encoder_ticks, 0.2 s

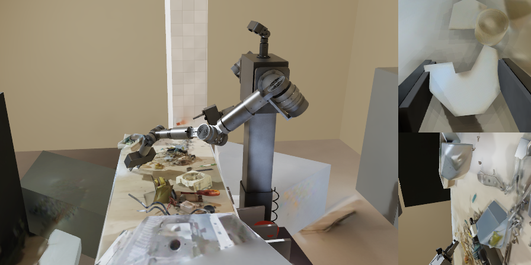R joints 48 -96 -65 -118 80 25 15, 295 -423 127, 93 -1 -37, -37 0 -93, 80. L joints -136 -107 145 -32 -44 37 23, 682 -28 17, 34 -54 -77, -85 -53 0, 38. Camera 515 1837 896, -10 -93 -34, -99 10 0
2589,957,1309,705,2956,2336,2221,80,502,827,3699,1683,1544,2472,2312,38

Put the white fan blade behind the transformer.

2589,960,1306,710,2964,2332,2212,80,502,827,3699,1683,1544,2472,2312,33
